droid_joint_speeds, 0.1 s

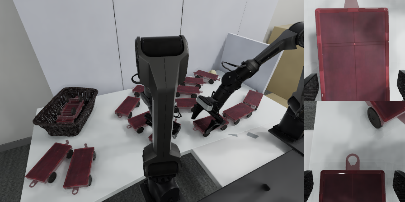R joints 50 104 -45 59 20 -94, 178 17 54, 1 52 -85, 100 -2 0, 93. L joints -18 92 -31 -33 28 73, 209 178 45, 4 -30 -95, -87 -49 11, 93. Camera -229 435 569, 74 -33 -58, -41 -91 0

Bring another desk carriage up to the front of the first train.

[0.00, 0.10, 0.05, 0.37, -0.05, -0.39, 0.06, -0.05, 0.14, 0.05, -0.20, -0.16, 0.12, 0.06]
